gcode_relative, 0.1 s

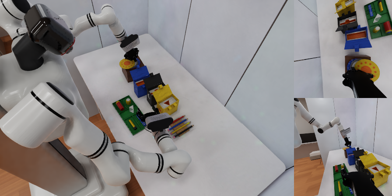R 315 -85 120, 19 93 -32, 97 -23 -10, 66. L 443 257 114, 34 -5 -94, -93 12 -34, 0. Camera 66 -501 847, 31 52 -80, 85 -52 0

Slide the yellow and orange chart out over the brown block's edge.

T2 G91 G1 X-6.3 Y0.4 Z6.0 A0.1 B-2.5 C0.4 S0.0
